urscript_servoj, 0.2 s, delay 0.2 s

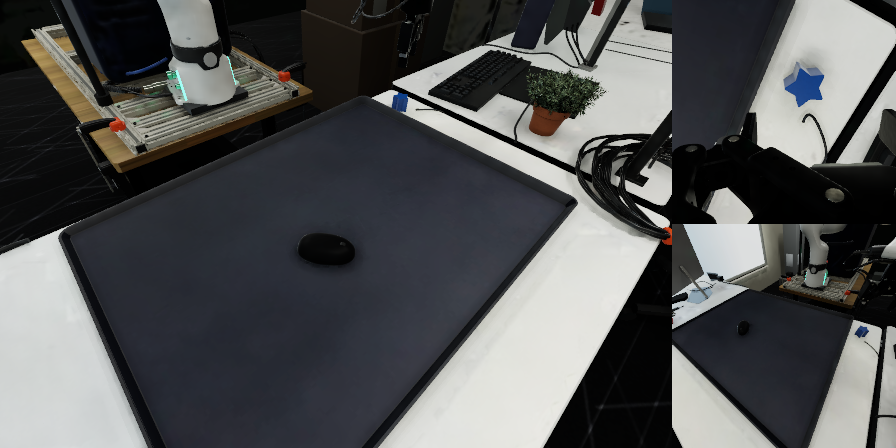R joints 23 11 23 -132 -7 143 27, 369 385 132, 0 0 -100, -43 90 0, 88. Camera 912 -364 469, -50 48 -72, 67 74 3
servoj([0.3990, 0.1999, 0.3985, -2.3118, -0.1278, 2.4990, 0.4671])
rq_move(0)

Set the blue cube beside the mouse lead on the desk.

servoj([0.4004, 0.2061, 0.3983, -2.3061, -0.1294, 2.4980, 0.4701])
